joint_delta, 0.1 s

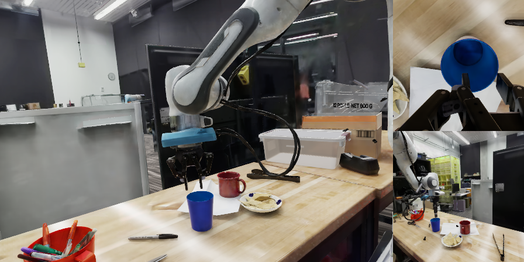R joints 1 4 15 -131 -5 132 61, 490 133 127, -5 -5 -100, 66 75 -7, 40. Camera -33 546 373, 76 -64 -13, -65 -76 -7

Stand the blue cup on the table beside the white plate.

R510531502533476484533501
